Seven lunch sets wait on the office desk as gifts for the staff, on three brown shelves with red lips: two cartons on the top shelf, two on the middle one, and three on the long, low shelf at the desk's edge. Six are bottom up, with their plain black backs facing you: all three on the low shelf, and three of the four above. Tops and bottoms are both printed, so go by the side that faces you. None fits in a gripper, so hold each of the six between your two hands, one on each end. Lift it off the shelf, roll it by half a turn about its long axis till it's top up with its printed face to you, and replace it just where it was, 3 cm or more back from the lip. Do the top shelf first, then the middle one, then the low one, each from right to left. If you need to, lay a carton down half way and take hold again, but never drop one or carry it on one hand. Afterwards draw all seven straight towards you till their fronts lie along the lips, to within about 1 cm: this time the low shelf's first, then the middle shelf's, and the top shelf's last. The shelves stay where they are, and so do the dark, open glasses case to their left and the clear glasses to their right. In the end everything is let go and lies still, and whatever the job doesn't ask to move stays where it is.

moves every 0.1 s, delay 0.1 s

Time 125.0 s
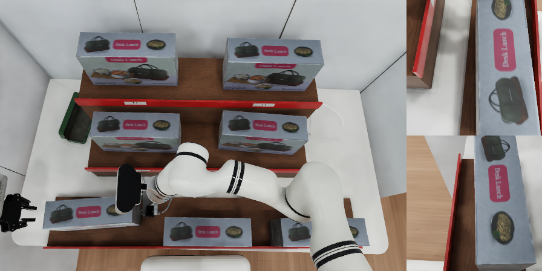C569 R465697274461592491493507600023e548623268 L393697268528596502507500400024e381599218

R494500500 L497502500
R496500500e500495502
R498500499e502495502
hold
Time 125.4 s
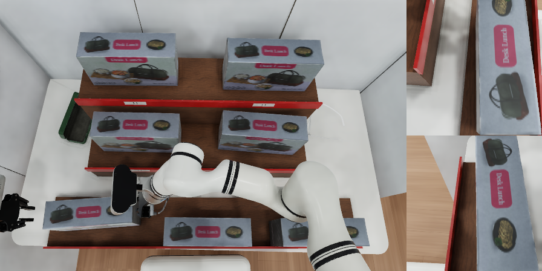C569 R463698274460591491493507599023e547622268 L392697268528596502507500400024e381600219

hold
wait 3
R500506500 L500506500
R500511499 L500512500
R501523498 L499522500
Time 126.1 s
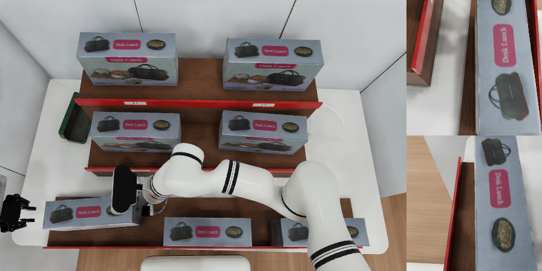C569 R463699274460591491493507600023e547623268 L392700267528596501507499400024e381602219

R500531498 L499530501
R500533497 L501533501
R499532496e499510495 L501532502
R497525496e496504496 L504524502
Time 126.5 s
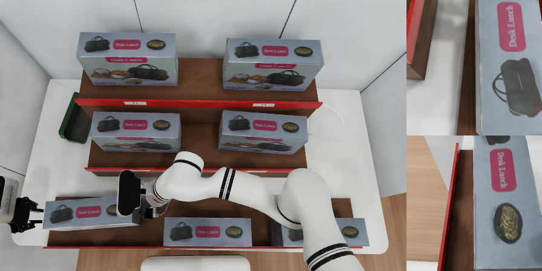C569 R463711274460591491493507600023e546628265 L392711267528596501507499400024e382608220

R494517497 L507517502e502515498
R488509497 L511510503e501509496
R486505496 L514505501
R484498494499500503500 L516501503501500498500
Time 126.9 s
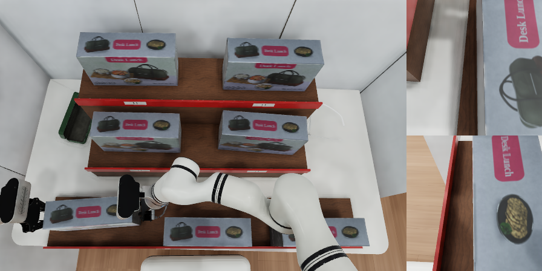C569 R460717273461592491493507600023e542629264 L395717268528596501507499400024e383614221

R484495492499499505500e497495501 L519498503501500496500
R486494488499500505500e500493504 L518498499501501496500
R487493484499502504500 L516498495501502496500
R487493480499502504500 L515498491500503496500
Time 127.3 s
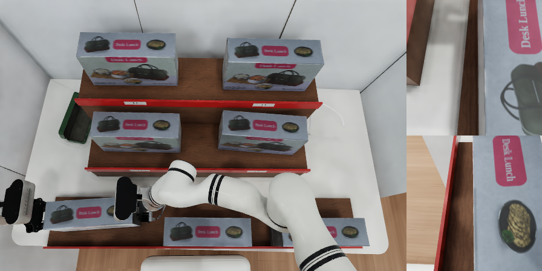C569 R459718271461592491494507600023e541627264 L397718267527596502506500400024e382614220

R486493480500502505500 L514497491500503496500
R487492480500502505500 L514497491501503496500
R487492482500501505500e500493504 L514497491501502496500
R486492486500501505500e498491504 L514497494501501496500
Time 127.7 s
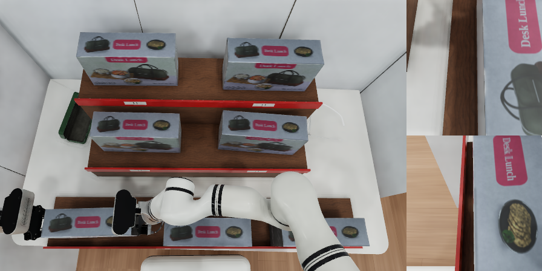C569 R459718264461592493498507600023e543627265 L396718262527596500502500400024e382613216

R486492488500501505500 L514497496501501496500
R486492489500500505500 L514497497500501496500
R486492490499500504500 L514497498500501496500
R487492491499500504500 L514497497500501496500
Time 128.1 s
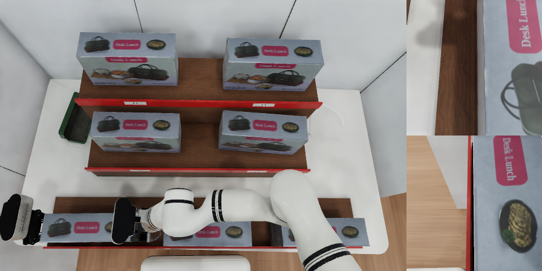C569 R459718260460592494500507600023e542625266 L396718260527596500500500400024e381612214

R487492490499500504500e496492502 L515497497500501496500
R488493490500500505500e496490503 L515497498501501496500
R486492492500501505500 L514497498501501496500
R486492495500500505500 L514497500500501496500
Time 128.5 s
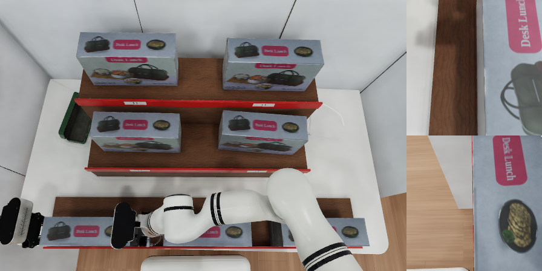C569 R459718258461592494501507600023e542623266 L397718258528596500499500400024e381612213

R486492497500499505500 L514497502500500496500
R486492497499499504500 L514497502500500496500
R486492497499500504500 L514497502500500496500
R486492496499500505500 L514497502500500496500
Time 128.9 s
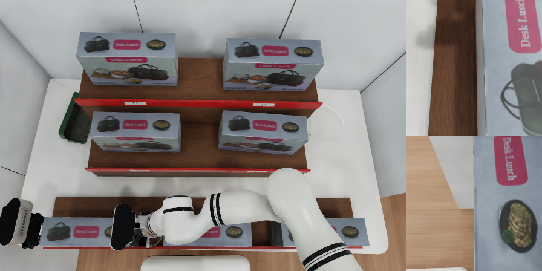C569 R459718258461592494501507600023e541622267 L396718258528596500499500400024e381612213

R487492496499499505500 L514497501500500496500
R487492497499500505500 L514498501500500496500
R486492497499500504500 L514498501501500497500
R493497498500500502500 L504500501501500499500
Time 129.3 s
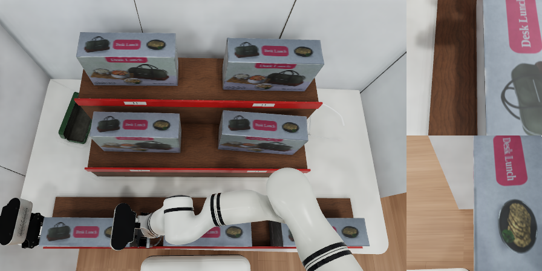C569 R459718257460592494501507600023e542622267 L397718258528596500499500400024e381612213

R500501499500500501500 L494502500500500501500
R507496499 L489498500
R514492501 L484493500
R514485508501500501500 L484485506501500501500
